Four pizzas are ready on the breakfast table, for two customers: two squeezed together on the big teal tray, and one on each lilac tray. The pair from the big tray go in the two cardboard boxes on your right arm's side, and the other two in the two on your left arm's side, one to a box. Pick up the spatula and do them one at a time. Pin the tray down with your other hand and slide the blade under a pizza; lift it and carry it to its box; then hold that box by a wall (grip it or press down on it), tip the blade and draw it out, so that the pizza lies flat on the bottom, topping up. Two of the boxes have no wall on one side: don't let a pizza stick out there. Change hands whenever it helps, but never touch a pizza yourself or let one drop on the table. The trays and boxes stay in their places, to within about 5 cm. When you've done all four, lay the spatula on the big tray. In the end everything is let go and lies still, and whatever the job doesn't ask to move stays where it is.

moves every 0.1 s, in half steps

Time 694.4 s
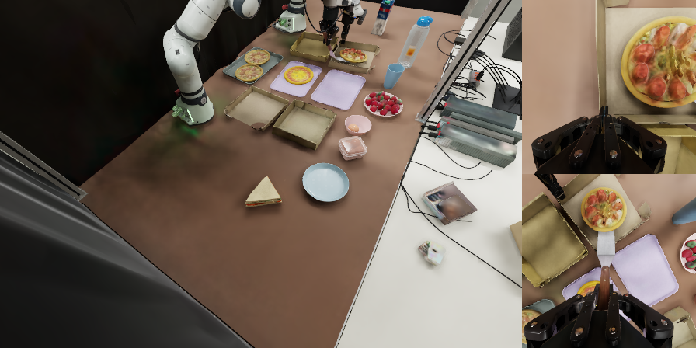C556 R576675572500600495548495412023e471592517 L618713638500600500457500410004e573555691

R440428487499492519490
R440430487502492514490
R447442489505492511490
R443444487506492509490
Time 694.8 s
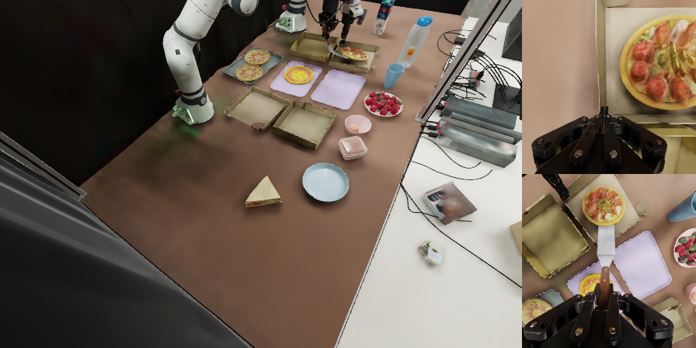C556 R573666570498600493548495413023e469589516 L618713638500600500457500410004e573555691

R443452487506492509490
R444456485507494507490
R449462486507494507490
R452470488507494507490
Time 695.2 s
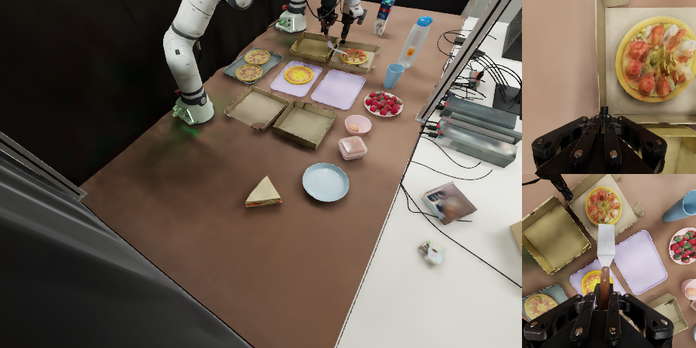C556 R571660569499600494548495412023e466584515 L618713638500600500457500410004e573555691

R455478490507492507490
R457484494507492507490
R459484495508492506490
R459482495508492506490
